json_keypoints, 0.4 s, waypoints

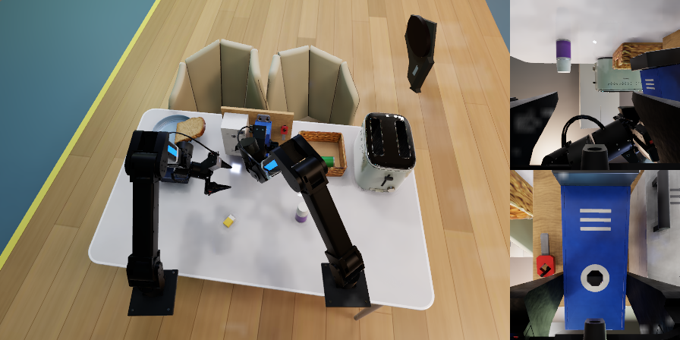R 515 -60 194, 89 -17 -42, 19 98 1, 62. L 386 70 151, -4 -91 -41, 100 -4 1, 83. Camera -191 -28 1101, 54 0 -84, -4 -100 -3
{"right": {"points": [407.6, -40.4, 243.6, 507.2, -100.5, 193.1, 522.5, -20.1, 194.1]}, "left": {"points": [390.6, 178.8, 200.2, 437.7, 67.4, 151.1, 335.0, 71.8, 150.2]}}

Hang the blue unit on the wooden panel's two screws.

{"right": {"points": [414.0, -42.6, 231.9, 516.5, -82.8, 180.0, 524.1, -42.5, 179.9]}, "left": {"points": [389.9, 178.5, 200.5, 438.0, 67.4, 151.3, 334.5, 71.3, 150.3]}}
